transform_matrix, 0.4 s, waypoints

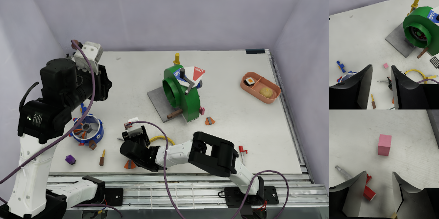R 260 163 41, 89 29 -34, 33 -94 5, 43. L 264 212 417, 86 -30 -41, -32 -95 0, 31. Camera -165 18 971, 51 2 -86, -1 -100 -2
right matrix: 0.309 0.330 0.892 0.260 0.158 -0.943 0.294 0.163 0.938 0.050 -0.343 0.041; gripper: 0.043
left matrix: 0.391 -0.325 0.861 0.264 -0.132 -0.946 -0.297 0.212 0.911 0.002 -0.412 0.417; gripper: 0.031

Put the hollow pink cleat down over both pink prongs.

right matrix: 0.259 0.252 0.933 0.280 0.075 -0.968 0.240 0.170 0.963 0.008 -0.269 0.048
left gripper: 0.032
